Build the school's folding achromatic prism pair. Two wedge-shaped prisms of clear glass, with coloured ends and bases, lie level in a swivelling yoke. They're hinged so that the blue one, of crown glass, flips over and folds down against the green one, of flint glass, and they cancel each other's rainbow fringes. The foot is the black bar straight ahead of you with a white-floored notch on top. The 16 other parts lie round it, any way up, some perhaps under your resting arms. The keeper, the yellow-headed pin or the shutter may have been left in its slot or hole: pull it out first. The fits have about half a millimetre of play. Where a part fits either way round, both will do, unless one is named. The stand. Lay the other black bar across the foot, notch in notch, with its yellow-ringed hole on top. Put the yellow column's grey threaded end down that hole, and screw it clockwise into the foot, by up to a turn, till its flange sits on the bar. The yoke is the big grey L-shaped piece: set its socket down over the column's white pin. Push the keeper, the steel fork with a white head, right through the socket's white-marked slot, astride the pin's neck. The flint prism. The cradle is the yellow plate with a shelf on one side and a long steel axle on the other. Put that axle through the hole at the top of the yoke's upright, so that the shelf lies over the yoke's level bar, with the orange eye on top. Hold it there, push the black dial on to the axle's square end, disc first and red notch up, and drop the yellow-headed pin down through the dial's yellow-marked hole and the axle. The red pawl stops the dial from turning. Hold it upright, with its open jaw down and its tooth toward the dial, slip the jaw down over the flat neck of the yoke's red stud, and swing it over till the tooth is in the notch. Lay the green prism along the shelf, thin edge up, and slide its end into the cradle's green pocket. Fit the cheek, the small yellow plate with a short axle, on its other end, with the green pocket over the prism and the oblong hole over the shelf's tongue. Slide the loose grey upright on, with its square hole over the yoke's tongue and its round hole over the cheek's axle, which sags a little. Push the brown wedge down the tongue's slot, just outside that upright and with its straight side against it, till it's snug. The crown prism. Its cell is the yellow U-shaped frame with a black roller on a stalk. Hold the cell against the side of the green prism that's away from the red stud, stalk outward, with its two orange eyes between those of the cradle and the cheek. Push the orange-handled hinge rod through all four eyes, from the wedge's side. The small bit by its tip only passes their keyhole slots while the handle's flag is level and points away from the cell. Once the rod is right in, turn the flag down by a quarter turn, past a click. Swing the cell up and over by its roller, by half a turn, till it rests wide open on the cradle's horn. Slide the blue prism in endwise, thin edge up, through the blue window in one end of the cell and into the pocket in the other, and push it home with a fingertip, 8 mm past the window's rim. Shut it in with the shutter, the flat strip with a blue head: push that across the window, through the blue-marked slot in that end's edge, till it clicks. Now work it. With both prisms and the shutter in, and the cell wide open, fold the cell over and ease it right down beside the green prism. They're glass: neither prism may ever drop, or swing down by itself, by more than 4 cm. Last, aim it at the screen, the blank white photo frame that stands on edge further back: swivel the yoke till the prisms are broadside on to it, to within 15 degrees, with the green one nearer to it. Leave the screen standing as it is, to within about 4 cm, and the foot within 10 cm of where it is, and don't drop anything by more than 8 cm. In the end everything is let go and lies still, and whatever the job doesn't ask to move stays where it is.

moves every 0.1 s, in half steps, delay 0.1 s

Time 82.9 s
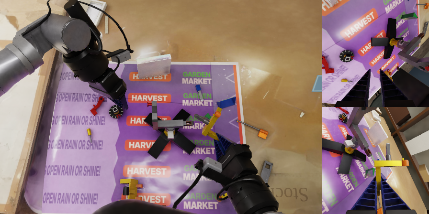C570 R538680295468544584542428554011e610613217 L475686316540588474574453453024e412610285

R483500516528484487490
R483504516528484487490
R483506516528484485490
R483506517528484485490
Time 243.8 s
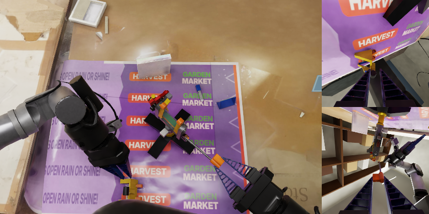C570 R536666274427503568434519428027e597630174 L477699267545576452588452506025e397629265

R508496499491504506490e477510474 L497510493504506501500e503510495
R511492502493506507490 L502512489
R508496499491504506490 L502512489500504500500
R508496499491502506490 L502514489502504500500
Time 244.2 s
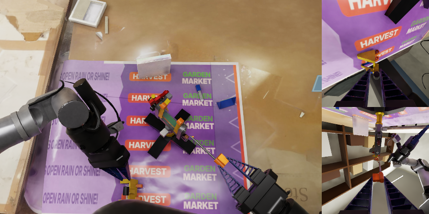C570 R538664274429504570430509429027e595630170 L476701265542577453588453500025e397630265

R508496499493502505490e487504486 L502514491
R508496499493504505490e483508483 L502512489502504502500
R506494499495504505490 L502512491
R504498499 L503506495
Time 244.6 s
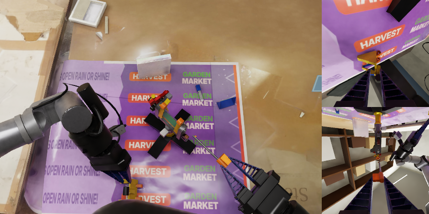C570 R539663274430505571429502430027e594630168 L477704264540578453588453497025e398631265

hold
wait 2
L505510495
L508516490502500500500
L508516486
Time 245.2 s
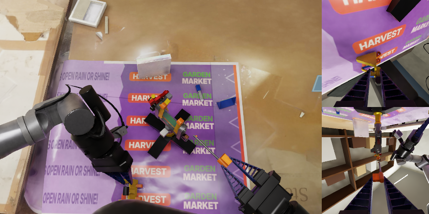C570 R540663274430505571429501430027e594630167 L478706263540579453588453497025e399632264

L504514487502502500500
L502508491
L502506491
L504510491
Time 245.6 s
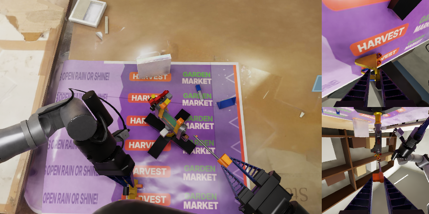C570 R540663274430505571429501430027e594630167 L479708261540579454588453495025e399633264

L506512489
L506512491
L503508493
L500502498498500500475
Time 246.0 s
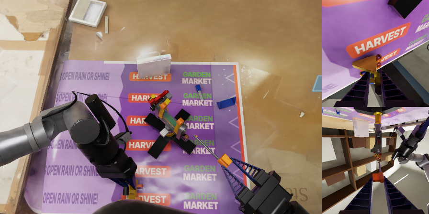C570 R540663274430505571429501430027e594630167 L480710260540579454588453495025e400634263

L498500498498500500475
L500500498500500500489
L498502498500500500495
L498502498500500500495
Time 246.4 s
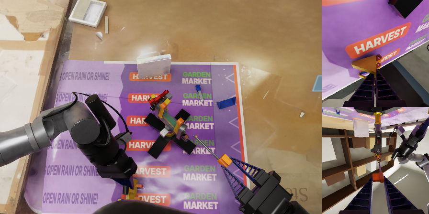C570 R540663274430505571429501430027e594630167 L480710260540579454588453496005e400634263

L498500498500500500495
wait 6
L501462504501498496495
L503424507503494493495
L512430522508488480495
L518456529510484470495
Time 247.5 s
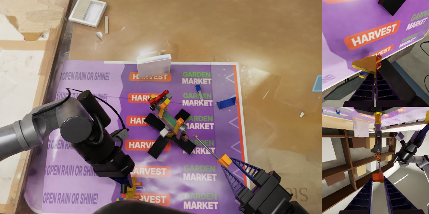C570 R540663274430505571429501430027e594630167 L480701261545578457586449498005e395631262

L512468530510480470495
L514466532510480470495
L514464532510480470495
L517464533512478469495
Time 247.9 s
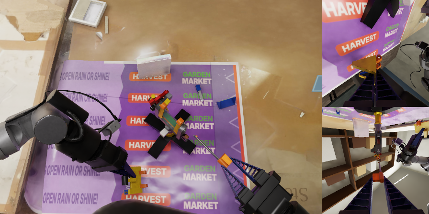C570 R540663274430505571429501430027e594630167 L484693268567568471572430504005e387628253

L515466534512478469495
L514466532510480470495
L515466534510480470495
L513466534510478470495
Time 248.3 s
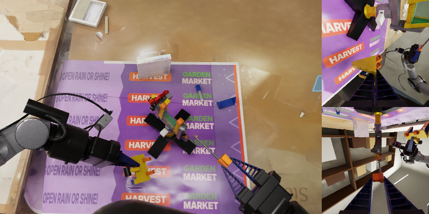C570 R540663274430505571429501430027e594630167 L487686275584552488553415505005e384630242

L513466534510478470495
L513466534510480470495e521544441
L513466536510478468495e532548443
L513466536510478468495
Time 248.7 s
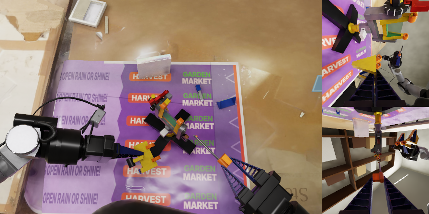C570 R540663274430505571429501430027e594630167 L490678282595531505531405504005e386637231

L511466537510478470495
L511464537510480470495
L511466535510480468495
L511466535510480468495
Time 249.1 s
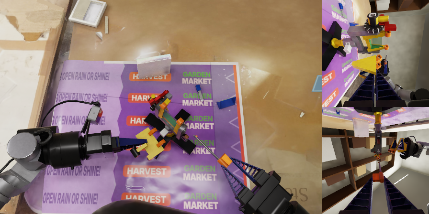C570 R540663274430505571429501430027e594630167 L493671289597508521508400498005e394646222

L513480528504488481495
L514492520501496494495
L513494516
L512496512500498498495
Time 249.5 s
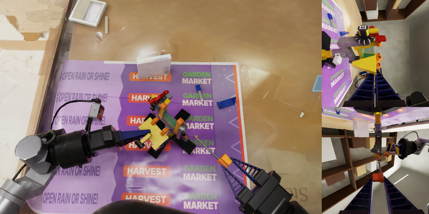C570 R540663274430505571429501430027e594630167 L495667294596496528497400495005e402651219

L512496512e517510505
L514496510502500498495
L511494514
L508496511
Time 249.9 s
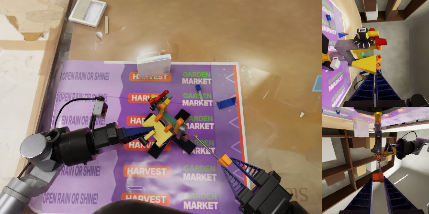C570 R540663274430505571429501430027e594630167 L497667297595495529496400495005e404653221

L505496505
L504498501
hold
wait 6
L505500503500496498495
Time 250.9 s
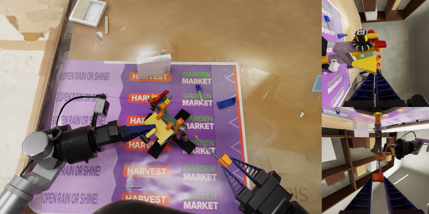C570 R540663274430505571429501430027e594630167 L498667297595494529496400494005e405653222

L508500509498494498495
L507500505
L507498505
L510498508
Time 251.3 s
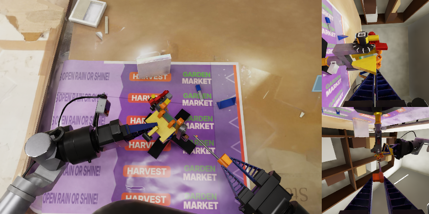C570 R540663274430505571429501430027e594630167 L500667299595494532495400495005e406654221

L507498507
L507500507
L510500508
L507500507
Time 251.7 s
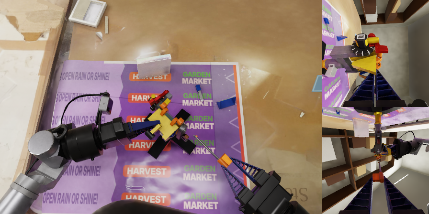C570 R540663274430505571429501430027e594630167 L501667300595494532495400495005e407654223

L503500504
L503500504
hold
hold
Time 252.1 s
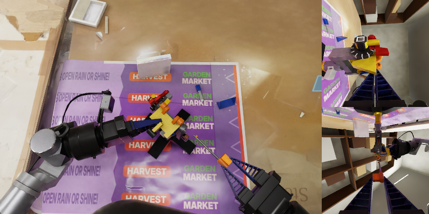C570 R540663274430505571429501430027e594630167 L502667301595494532495400495005e407655224

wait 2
R490502510
R481502518
R479500518 L502498500
R483500516 L502498502
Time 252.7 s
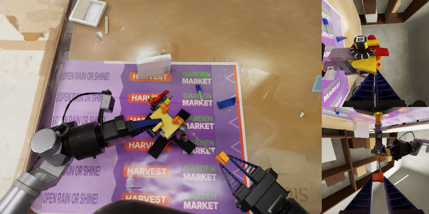C570 R538664276430506571428501430027e593631169 L502667301595494532495400495005e407655224

R484500513
R486500511e491514504
R486500511e490514502
R490498512
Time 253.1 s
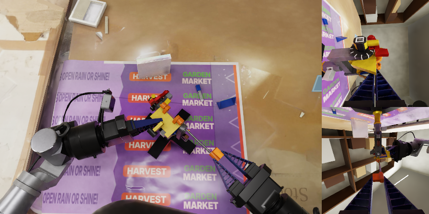C570 R535664278430506571429501430027e593633170 L503666302595494532495400495005e408655224

R490498512
R491498506
R494498503
hold
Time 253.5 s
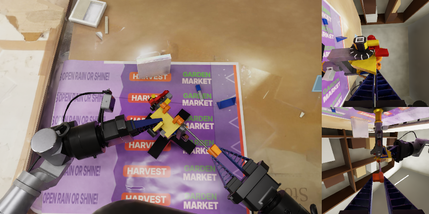C570 R534664280430505571429501430027e592635171 L503666302595494532495400495005e408655224

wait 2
R493502505502500502490
R489502508
R493502505502500502490
R495500505
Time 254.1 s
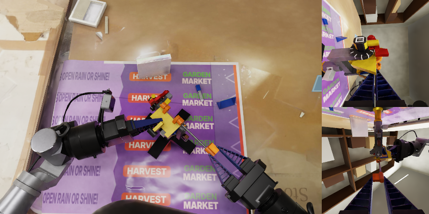C570 R533664281430504571429501430027e591636172 L503666302595494532495400495005e408655224

R495500505
R493500507
R491500508
R489500508
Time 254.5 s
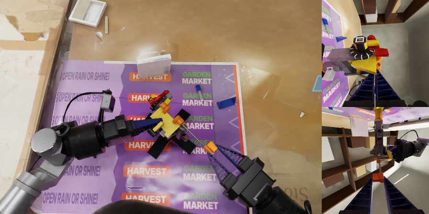C570 R532664282430503572428501430027e591637173 L503666302595494532495400495005e408655224

R490498510
R490498510
R488500510
R491500506
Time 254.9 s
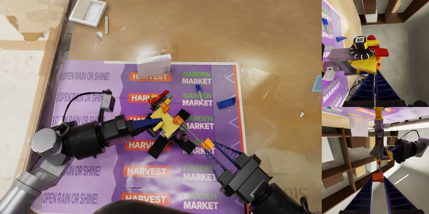C570 R530664284430504572428501430027e591638175 L503666302595494532495400495005e408655224

R491500506
R489500508
R489500506
R489500506
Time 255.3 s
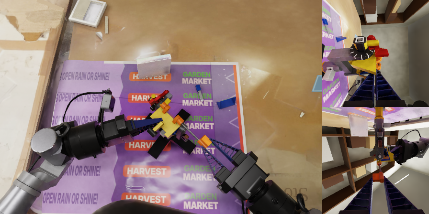C570 R528664286430503572428501430027e590639176 L503666302595494532495400495005e408655224

R489500508
R491500506
R489500506
R487500509
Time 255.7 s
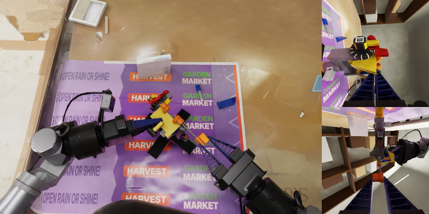C570 R527664287430503572428501430027e590640177 L503666302595494532495400495005e408655224

R491500506
R491500506
R487500509
R489500508
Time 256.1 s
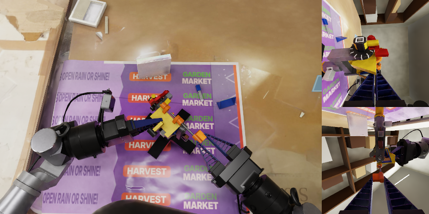C570 R525664289430503572428501430027e590641179 L503666302595494532495400495005e408655224

R491500506
R489500508
R491500506
R491500506
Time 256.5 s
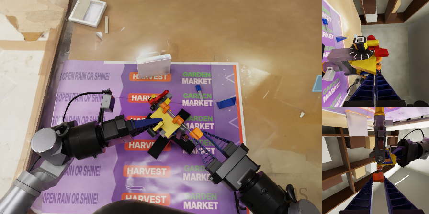C570 R523664291430503572428501430027e589642181 L503666302595494532495400495005e408655224

R489500508
R489500506
R487500509
R487502509
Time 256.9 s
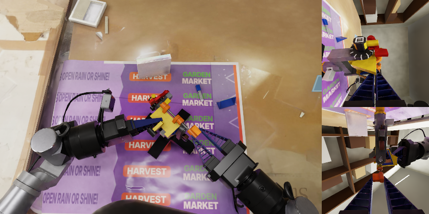C570 R522664292430503572428501430027e589643182 L503666302595494532495400495005e408655224

R489502506
R489502506
R487502509
R489502506
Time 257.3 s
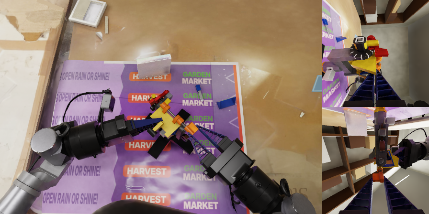C570 R520664294430503572428501430027e589644184 L503666302595494532495400495005e408655224

R491502506
R489502508
R491502506
R493502503
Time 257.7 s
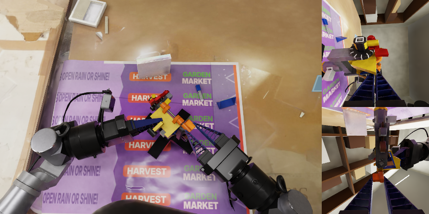C570 R518664296430503572428501430027e588645186 L503666302595494532495400495005e408655224

R493502503
R494502501
R496502501
R496502499
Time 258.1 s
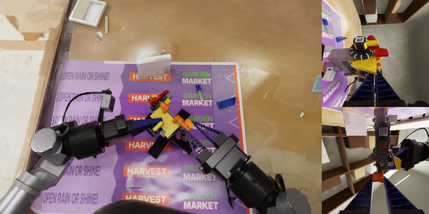C570 R518664297430503572428501430027e588645186 L503666302595494532495400495005e408655224

R496502499
R496502499
R496502499
R496502499
R496502499
R496502499490500510490
R496504499478500523490
R496504499474500525490
R495504497476500525490
R495504497476498525490
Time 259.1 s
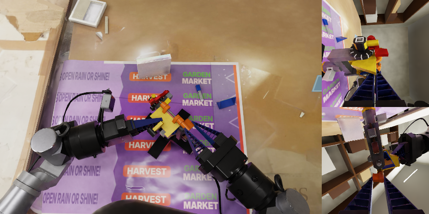C570 R518664297430503572430479432027e589645187 L503666302595494532495400495005e408655224

R495504497474498525490
R495504497476498525490
R495504497476500525490
R495504497476500525490
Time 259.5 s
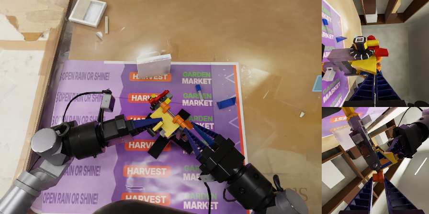C570 R518665296429502571436454438027e590644187 L503666302595494532495400495005e408655224

R495502497476498525490
R495502497474498525490e493504493
R495502497474500525490e490506490
R495502497476500525490
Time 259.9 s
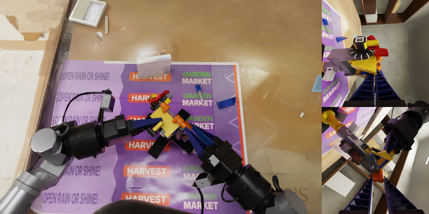C570 R517665296429502570448432449027e590644187 L503666302595494532495400495005e408655225

R495502497476500525490
R495502497476500523490
R495502497476498525490
R495502497476498525490e491506494
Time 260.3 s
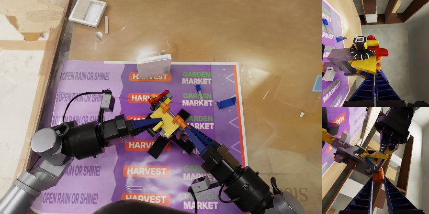C570 R517665296429501570462415463027e590643187 L503666302595494532495400495005e408655225

R495502497476500525490e488508488
R495500497476500525490
R495502495475500527490
R493502495474498525490
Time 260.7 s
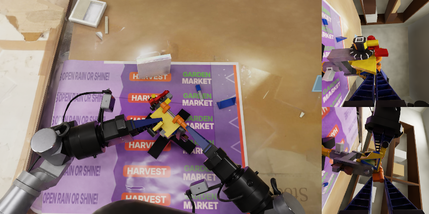C570 R517665296428500570480404480027e590643186 L503666302595494532495400495005e408655225

R491502494473498528490
R488502492475498527490e490506490
R488504490475498527490e485508487
R500500500500500500490
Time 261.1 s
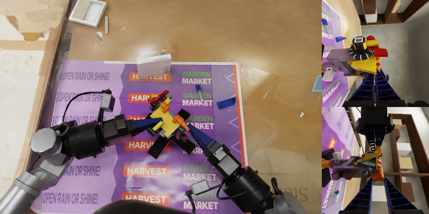C570 R518665296429499570499400498026e591643186 L503666302595494532495400495006e407655225

R500500500500500500475
R500500500494500509476
R498500498497500505476
hold
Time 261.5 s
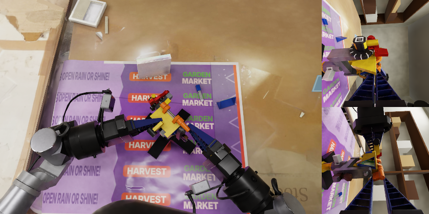C570 R518665296429499570501400500025e590644186 L503666302595494532495400495005e407655225

hold
R498500498500500500514 L500500500500500498514
R498500498500500500510 L500500500500500498510
R498500498500500500507 L498500502500498500506
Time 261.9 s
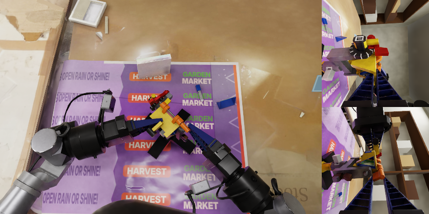C570 R518665296429499570501400500030e590644186 L503666301595494531495400495012e408655224

L497498505
L496498503
L497498505
L497500505
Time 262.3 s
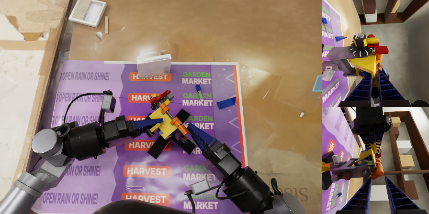C570 R518665296429499570502400500033e590643185 L503666301595494532495400495015e408655224

L497500505
L497500505
L497500505
L497500505
L497498505
L496498503
L496498503
L498498502
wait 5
R520502478498500502500 L483500497
R540502456497498505500 L468502492
R536496467 L474504493
R514492487492496514500e496500489 L473504489
R501490496487492529500e491510504 L464504480498500500500
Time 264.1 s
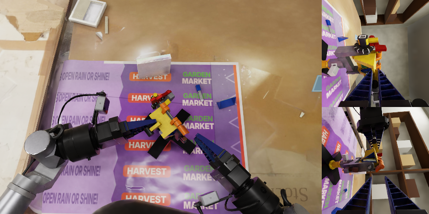C570 R522666289428499569505400504033e591640180 L498667300594493532495400495015e406654221

R504494499486492531500 L461510467494494503500
R500496500484490532500 L467512453494490503500
R498496498486488531500 L469516447494490503500
R498496500486490531500e482520514 L472516448493488503500
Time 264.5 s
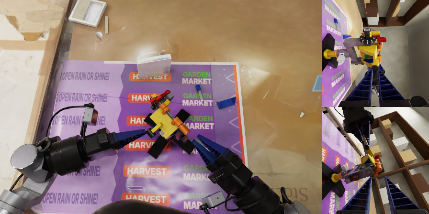C570 R522666288424490565527405517033e590642182 L491669293593496537496400498015e403650211

R498496502484490532500e475524509 L472516448493488503500
R502494502484490532500 L471516446493488503500
R502494502486490531500 L470516449492488501500
R498494500486490531500 L470516449492488501500e520470425
